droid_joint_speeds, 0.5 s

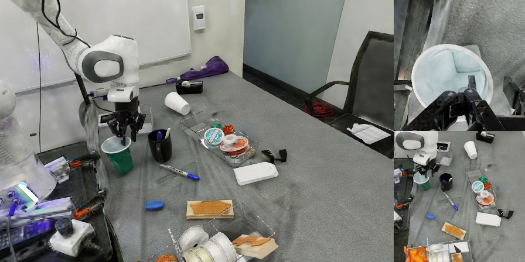R joints 33 -4 -28 -160 -9 144 82, 324 24 108, -19 -6 -98, 92 33 -20, 38. Camera 246 -734 615, 34 75 -56, 89 -46 -7

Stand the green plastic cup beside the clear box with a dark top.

[0.00, 0.01, 0.00, 0.00, 0.01, 0.02, -0.01, 0.61]
